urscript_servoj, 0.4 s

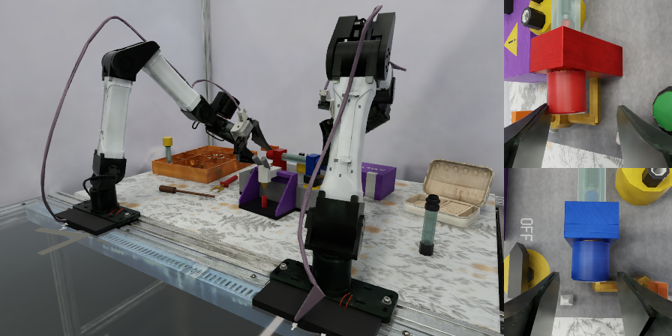R joints 6 109 85 -50 -53 -69, 385 -145 133, 9 81 -58, 99 -11 0, 46. L joints -19 103 57 8 49 77, 400 64 116, 27 -87 -42, -72 11 -69, 53. Camera -482 -471 350, 81 53 -26, 55 -84 -1
servoj([0.1095, 1.9046, 1.4777, -0.8665, -0.9195, -1.2072]) # right
rq_move(127) # right
servoj([-0.3336, 1.7911, 0.9937, 0.1467, 0.8556, 1.3446]) # left
rq_move(109) # left

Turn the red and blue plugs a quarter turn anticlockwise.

servoj([0.1339, 1.9108, 1.4315, -0.7614, -0.9010, -1.1332]) # right
rq_move(128) # right
servoj([-0.3603, 1.8313, 1.0353, 0.1950, 0.8089, 1.3160]) # left
rq_move(102) # left
